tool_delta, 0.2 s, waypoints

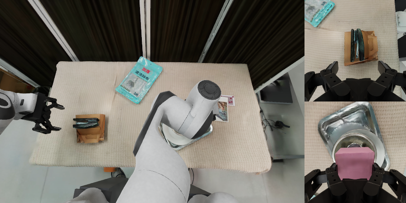R 162 750 204, -1 100 0, 4 0 -100, 61. L -395 693 193, 42 91 1, 4 -1 -100, 85. Camera 877, 1 93 37, 100 -1 0

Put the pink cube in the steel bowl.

R502499520500501500460 L500500500500500500499
